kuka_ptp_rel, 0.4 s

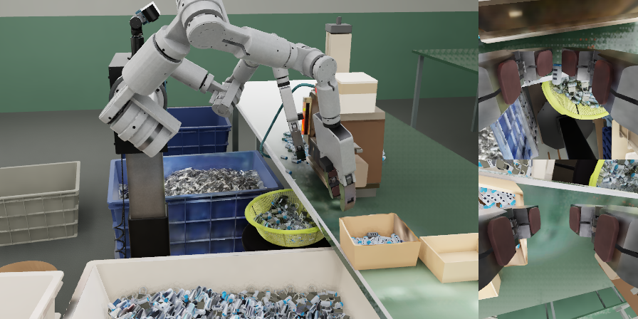R joints 48 64 -57 -82 -31 -53 11, 583 -403 121, 25 28 -93, -17 96 24, 53. L joints -150 -100 141 -89 -41 113 -60, 585 74 85, 23 -18 -96, -20 -97 13, 17. Camera 84 -1769 769, 13 93 -34, 99 -14 0

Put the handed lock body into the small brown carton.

R: PTP_REL {A1 -17.69, A2 0.43, A3 11.66, A4 2.04, A5 15.26, A6 6.91, A7 -18.75}
R: GRIP(52.9)
L: GRIP(16.7)
